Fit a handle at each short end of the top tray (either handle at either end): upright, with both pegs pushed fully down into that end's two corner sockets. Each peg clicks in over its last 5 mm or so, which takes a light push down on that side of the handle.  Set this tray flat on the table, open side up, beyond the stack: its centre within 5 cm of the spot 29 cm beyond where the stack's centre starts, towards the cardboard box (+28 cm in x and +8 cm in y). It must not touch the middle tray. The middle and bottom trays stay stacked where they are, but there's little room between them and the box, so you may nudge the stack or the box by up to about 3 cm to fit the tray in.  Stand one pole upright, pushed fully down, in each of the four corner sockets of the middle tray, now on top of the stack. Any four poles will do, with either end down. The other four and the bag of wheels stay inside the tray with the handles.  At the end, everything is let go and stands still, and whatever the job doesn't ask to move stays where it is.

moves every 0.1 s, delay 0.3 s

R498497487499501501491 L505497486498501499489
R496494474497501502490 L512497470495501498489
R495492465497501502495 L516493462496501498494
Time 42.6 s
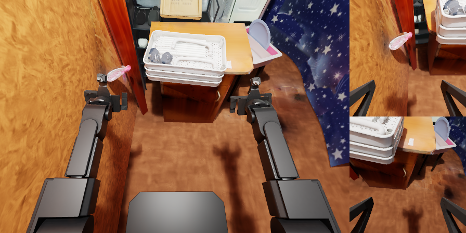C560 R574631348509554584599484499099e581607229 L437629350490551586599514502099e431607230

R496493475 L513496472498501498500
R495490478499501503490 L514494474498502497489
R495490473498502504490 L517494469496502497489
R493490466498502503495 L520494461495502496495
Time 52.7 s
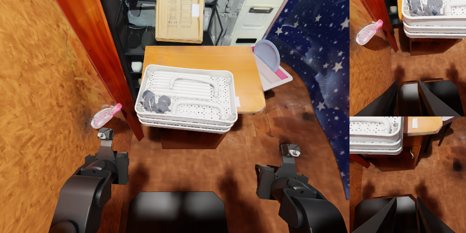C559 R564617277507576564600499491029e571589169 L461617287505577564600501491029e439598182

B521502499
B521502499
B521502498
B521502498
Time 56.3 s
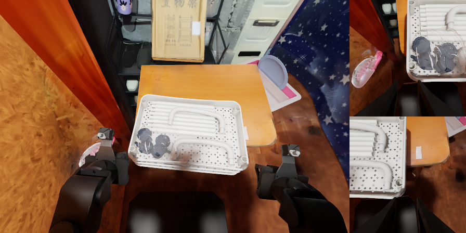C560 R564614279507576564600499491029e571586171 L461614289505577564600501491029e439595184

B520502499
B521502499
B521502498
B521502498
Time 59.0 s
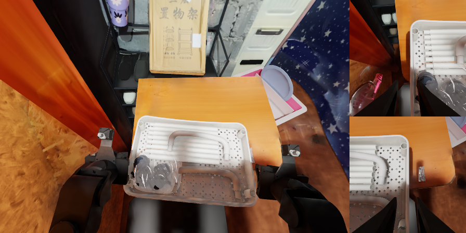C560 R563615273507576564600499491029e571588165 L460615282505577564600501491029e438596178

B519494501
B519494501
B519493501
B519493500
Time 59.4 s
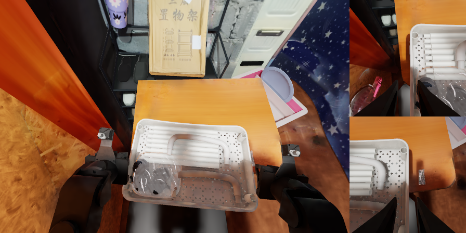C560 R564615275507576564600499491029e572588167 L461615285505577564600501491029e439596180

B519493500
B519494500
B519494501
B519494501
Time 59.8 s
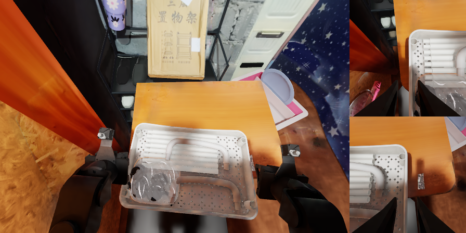C559 R565621276507576564600499491029e573594168 L463621286505577564600501491029e440602181

B514495500
B509496500
B505497500
hold
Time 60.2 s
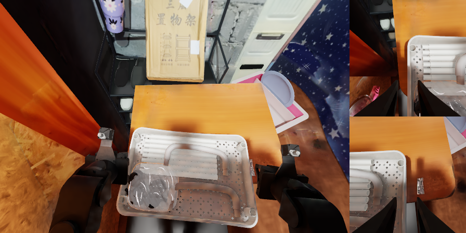C560 R565615271506576564600499492029e574588163 L462615280504577564600501492029e441596174

hold
hold
hold
R498510500500500501500 L500511499
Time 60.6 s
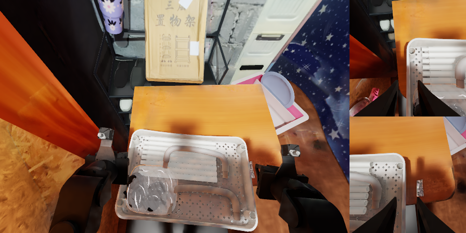C559 R565615278506576564600499493029e574588170 L462615286504577564600501493029e442596180

R497522500 L499523498
R495533497 L499535493498499499500
R494535494497501502500 L498537490496499499500
R494525494 L499526491496500500500
R496522494 L498520495
R496519496 L498519496
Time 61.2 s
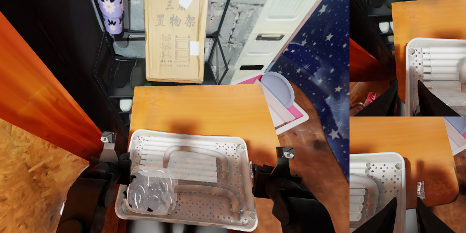C559 R565623279506574567600499492029e573588170 L463623286505575566600500493029e442595179

R496520496 L498521494497500500500
R496514496e505499500 L498516494497500500500
R497511497e506499501 L498513495
R497510499 L498512495
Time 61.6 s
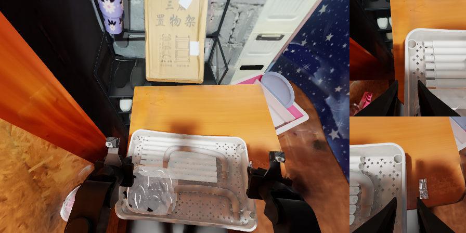C559 R565629278506575566600500491029e573588170 L463629286505575566600500493029e442595178

R500512499 L498513495
R499512498 L498512495
R499511499 L498512495
R499510499 L498512495
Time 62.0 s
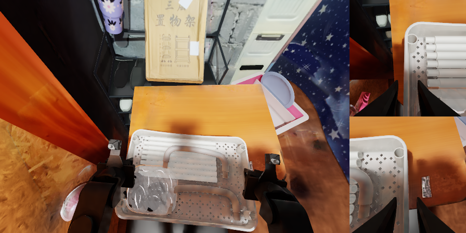C559 R564632278506576565600501491029e572588170 L463631286505575566600500493029e442595178

R500506500 L498509496
R499503500 L498506496
R499501501500499500471 L498504496498500500471
R499501501500498500471 L498504497499500500471
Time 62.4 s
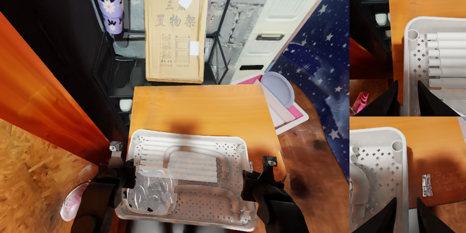C559 R564635277506576565600501491029e572588170 L463634286505575566600500493029e442595178

R499502501500498500485 L498503497499500500485
R499502501 L500504496
L500503497
L500503497
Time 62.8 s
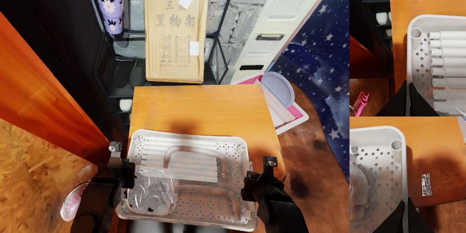C559 R564635277506576565600500490004e573588170 L462635286504575566600500494003e442595178

L501502497
L501502497
L501502498
L501502498
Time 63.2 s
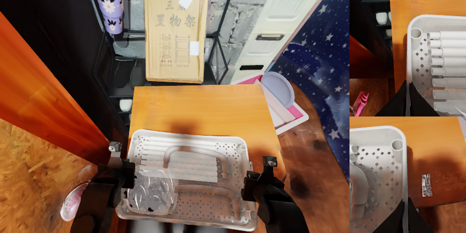C559 R564635277506576565600500491004e573588170 L462635286504575566600500494003e442595178

L501502498
L501502498
L501502498
L501501498
L501501498
L501501498
L501501499
L500501499
L500501499
hold
R500487500 L501487500
R500473501 L501473501
R501471517 L502471518
R503471534505501499497 L504471537506500500497
R503473541507501499497 L505473544508501500497
R504477542507501499497 L506477548508501499497
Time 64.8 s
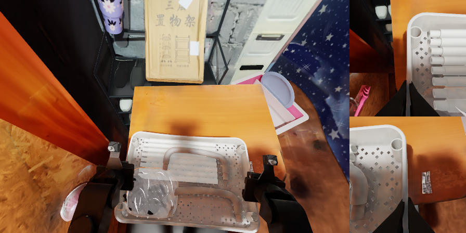C559 R564634276504580559600500492004e574590173 L462633282504581559600499495003e442596180

R505486539505500499497 L507485547506501499497
R506488542505500499497 L508487548506501499497
R507486544505501499497 L508485550506500499497
R507487543505501500497 L508485549506500500497
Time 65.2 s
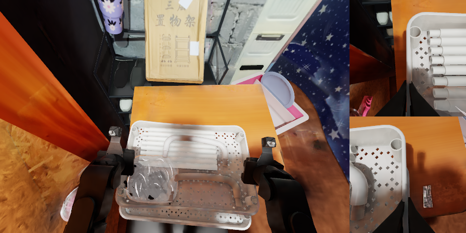C559 R564631288504579561600501492004e574596182 L461631294504579561600500495003e442600189

R506488542505501500497 L508485549506501500497
R507488542504501500497 L508485549506501500497
R507488543504501500497 L508484549506500500497
R508487542505502500497 L508484548506500499497
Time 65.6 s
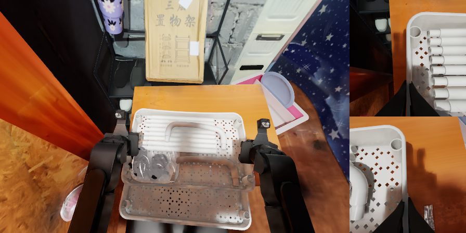C559 R565631305504579562600501492004e576603199 L463632310504579561600499495003e443606205

R507487542505502500497 L509483549506501499497e501503546
R507488542504501500497 L508484549505501500497e500501547
R506488542504501500497 L508483549505502500497
R506488542504502500497 L507483548506501500497
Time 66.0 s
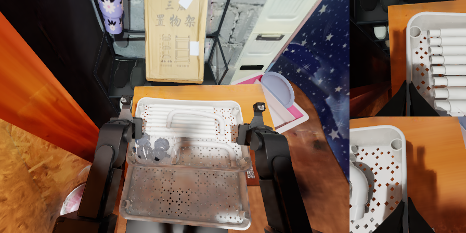C559 R566632317504578562600501493004e576606211 L463632323504579561600499495003e444608218

R506488541504501500497 L507483548506501500497
R506488539504501500497 L507483546505501500497
R505486528504501500497 L506481535506501500497
R505486523504501500497 L506481530506500499497
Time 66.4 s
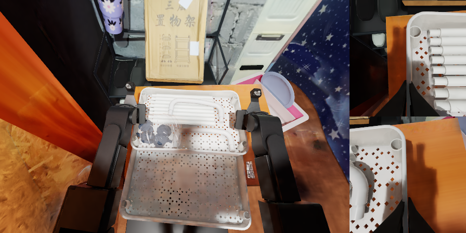C559 R567633332504579562600500493004e577607225 L465634337504579561600499495003e444608232

R505487522504501500497 L506480529506500499497
R505486523505501500497 L507480530506500499497e499494526
R504482523506501500497 L506476530507500499497e497493526
R503483518504501500496 L505477526506502501497
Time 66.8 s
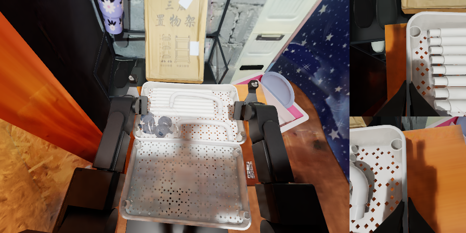C559 R567634340504579561600501493004e577607234 L465635345504580560600499495003e445607241

R501485516504501500496 L503478523506502501497
R501485515504501500496 L503477523507501500497
R501484515505501500496 L504476523507501500497
R501483516505501500496 L503476523506501500497
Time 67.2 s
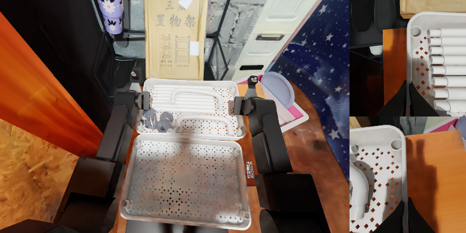C559 R569634345504579561600500493004e577606239 L466635351504580560600498495003e444606246

R501483515505501500496 L502475523507501500497
R501483512505501500496 L502475520507501500497
R501483509505501501496 L502476516506501500497
R501483508505501500496 L502476515507501500497
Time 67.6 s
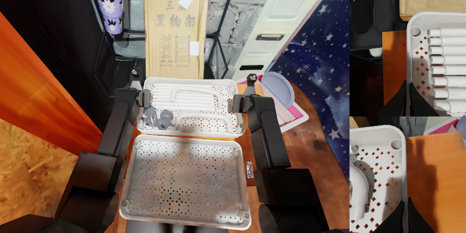C559 R569634349504579561600500493004e577606242 L466635354504580560600499495003e444605249

R501483508505501500496 L502475515507501500497
R501483508505501500496 L502475515507501500497
R501483508505501500496 L502475515507501500497
R501484507504501500496 L502479513505500500497
R501488505 L501484509504500500497
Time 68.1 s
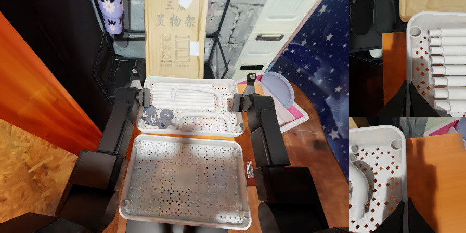C559 R569634349505579562600500492004e577606243 L467635355504580560600499495003e444605250

R501495501 L501490505
L501496501
L501497501
R501501498 L501498501
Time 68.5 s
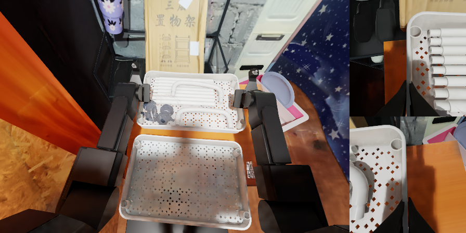C559 R569630351505576565600500492004e577605244 L467631357505577563600499494003e444604252

R501502498 L501498501
R501502498
R501502498
R501502498
R500502498
R500501498
R500501499
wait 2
R499515499 L500514503
R499530498500501500497 L500529505500502500497
R499531495497502501497 L499529501
R496535495496501501497 L497536495496500500497
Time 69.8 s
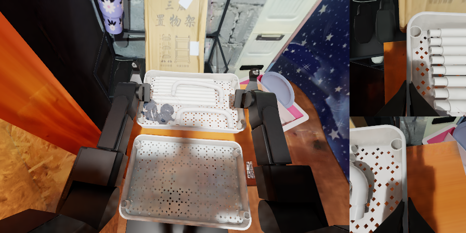C559 R569630352505575566600500492004e577606243 L467630358505576565600499494003e444604252

R496532499 L496535496
R497531498 L496534494496499500497
R497528498497500501497 L496532493496499500497
R497523500 L496526496
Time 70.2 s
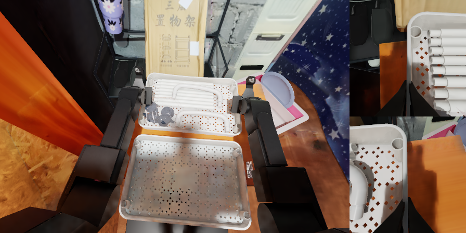C559 R570641351506575566600500491003e577606242 L468640360506575566600500492003e445604253

R497520500 L496524496
R496516501 L496519497
R497510502 L495513498
R496508503 L495511499
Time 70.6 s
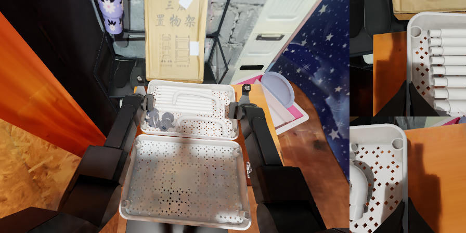C559 R570649350506576565600499491003e576606242 L468649359505576565600500492003e445604253

R496507504 L495510500e493497504
R497507504 L495510499e492497504
R496507504 L495510499
R495507504 L494510500
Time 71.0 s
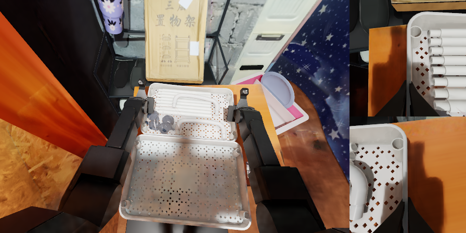C559 R570654350507576565600499491003e576606242 L468654359506577564600499492003e445604254

R495506503 L494510499
R495505502 L494508497
R495503502 L494506497
R495503502 L494506497
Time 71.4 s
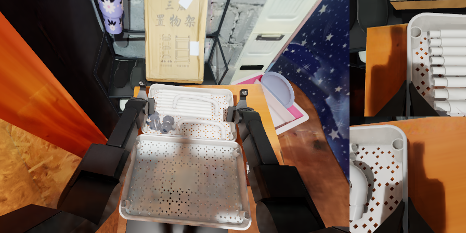C559 R570655350507576565600499491003e576606243 L468655360506576565600500492003e445603255

R495503502 L494506497
R495503502 L494506497
R495502501 L494505497
R495501500 L496504497
R495501500 L497504497
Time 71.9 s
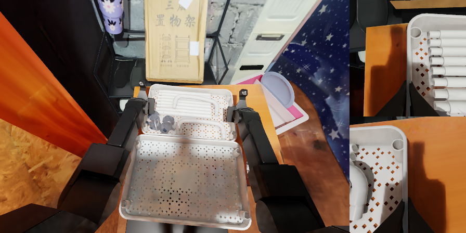C559 R570656351507576565600499491003e576606243 L468655360506576565600499492003e445603255

R495501500 L497504497
R496501499 L497504497
R497501499 L498503497
R497501499 L499503497
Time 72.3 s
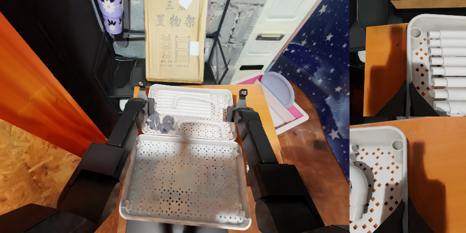C559 R570656351506576565600500491003e576606244 L468655360506576565600499492003e444603255

R497501499 L499502499
R498501499
L500502499
L500502498
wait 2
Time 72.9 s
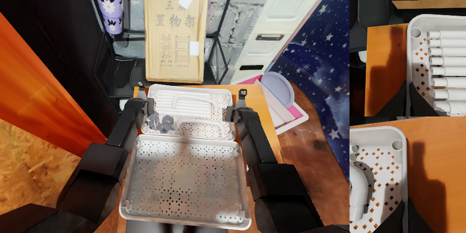C559 R570656351506576565600500490003e575606244 L468655360506576565600499493003e444603255

hold
R500498499500500500527 L500497500500500500527
R500495499500500500527 L500494500500500500527
R502477494500500499522 L500471496501500500520
R509459490501500498505 L499449492
R510447490504500497500 L496435487507501500500
R512448488504500496500 L491436482508501501500
R513448488503500496505 L487443472508501501500
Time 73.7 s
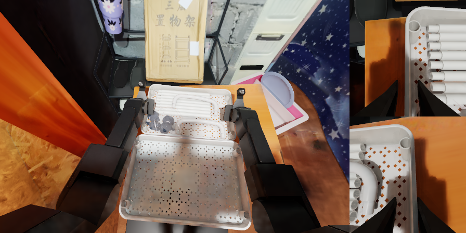C559 R566652350504578563599503490030e574606243 L468653357506580560600498492029e444603253

R514448488503500496505 L486448466508501501500
R515465493504501495500 L486454468507501501500
R516483497503501495500 L486458473507501500500
R515499495500501496500 L487460477507500500500
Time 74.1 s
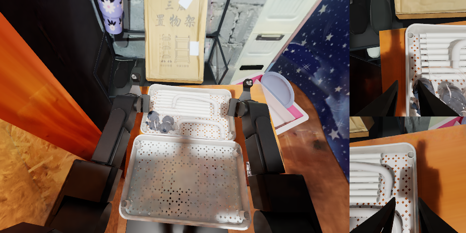C559 R564635345502578563600505491034e574607238 L467634347508577563599498490029e440605243

R515500495500501496500 L486463475506500501500
R515501495499501496500 L488464474505500501500
R515500496499501496500 L487463475505500500500
R515498498500501496500 L488463475506500500500
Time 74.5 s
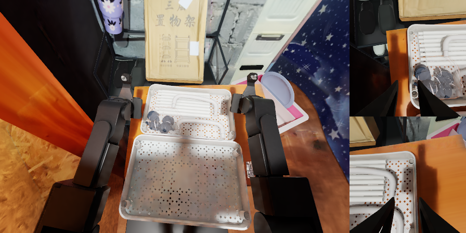C559 R564628345502576565600505491035e574607237 L464623336509575566599499488029e435606232

R511498499 L486463473506500501500
R505498499 L488466474505500501500
R502499499 L491473484505500500500
L493476487505500500500
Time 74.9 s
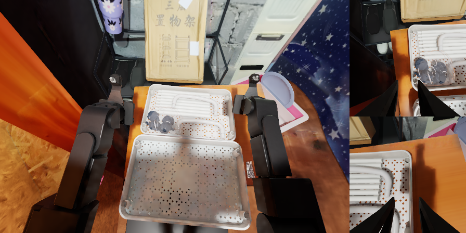C559 R567629344504576565600502491035e575607237 L461613326510573567599499487029e431605224

L491479486504500501500
L491480485504500501500
L492481488503500501500
L494483490
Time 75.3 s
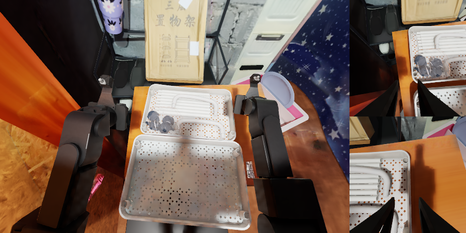C559 R567629344505576565600501490035e576607236 L459606319511571569599499486029e429604219

L494484492504499501500
L494486492503499500500
L494487492e490495494
L494485493503500501500e488494496
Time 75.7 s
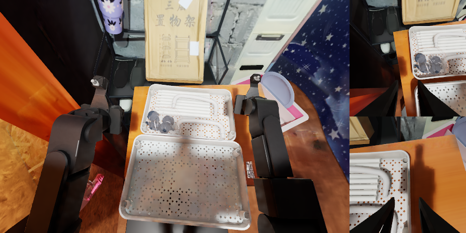C559 R568629344505576565600501490035e576607236 L458602315511571570599500485029e426603216

L495486492503501502500
L500490493
L500492495
L499492497
